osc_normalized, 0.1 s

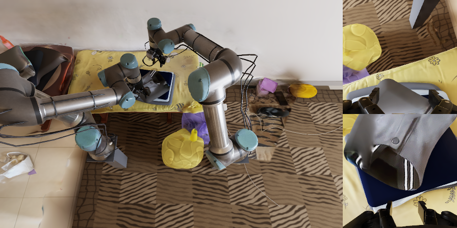R 546 74 203, 0 0 -100, 44 90 0, 51. L 302 176 204, 0 -1 -100, 33 94 -1, 87. Camera -277 -23 1168, 42 0 -91, 1 -100 0

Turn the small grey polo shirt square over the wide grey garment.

[0.000, 0.000, 0.000, 0.000, 0.000, 0.000, -0.15, 0.004, 0.002, -0.001, 0.000, 0.000, 0.000, -0.99]
